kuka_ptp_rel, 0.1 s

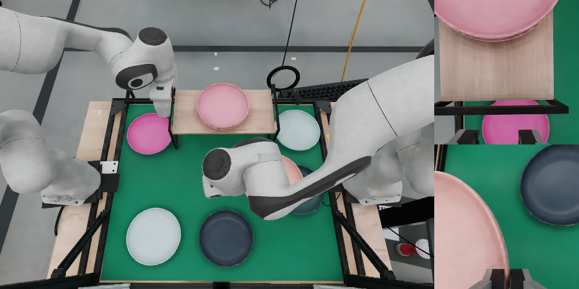R joints 6 10 9 -124 -3 116 -45, -72 -66 225, 6 -30 -95, -17 94 -30, 4. L joints 23 -9 4 -146 3 136 77, 244 187 249, 1 3 -100, -100 2 -1, 31. Camera -269 16 1007, 40 0 -92, 0 -100 0

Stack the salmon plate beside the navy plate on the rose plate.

R: PTP_REL {A1 -0.61, A2 0.17, A3 -0.35, A4 0.76, A5 -0.63, A6 -0.59, A7 -2.69}
R: GRIP(0.0)
L: PTP_REL {A1 0.39, A2 0.52, A3 0.81, A4 -0.06, A5 -0.43, A6 -0.01, A7 1.55}
L: GRIP(31.0)
